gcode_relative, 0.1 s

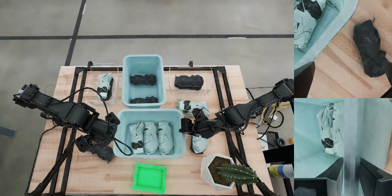R -88 -149 174, 3 68 -73, -2 -73 -68, 16. L -117 207 209, -10 -10 -99, -66 76 -2, 80. Camera -260 7 934, 41 1 -91, 0 -100 -1

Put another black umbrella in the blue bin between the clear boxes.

T1 G91 G1 X0.0 Y0.0 Z0.0 A0.0 B0.0 C0.0 S0.0
T2 G91 G1 X-2.0 Y4.3 Z-4.6 A0.0 B-0.1 C1.3 S80.4
